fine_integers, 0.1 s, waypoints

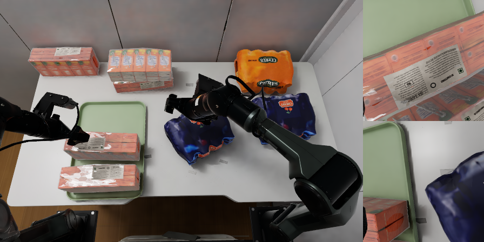R 324 -24 195, 27 42 -86, -10 -88 -46, 100. L 256 303 190, 15 -38 -91, -35 -88 31, 100. Camera 2 -2 862, 40 -3 -92, -1 -100 2
32374,-2364,19508,-26439,2216,-3396,9980,25589,30297,18976,27245,-4572,3039,9980

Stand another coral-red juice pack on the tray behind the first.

33769,-8132,19508,-27611,3238,-4432,9979,25931,30810,18794,27636,-6808,3047,9934
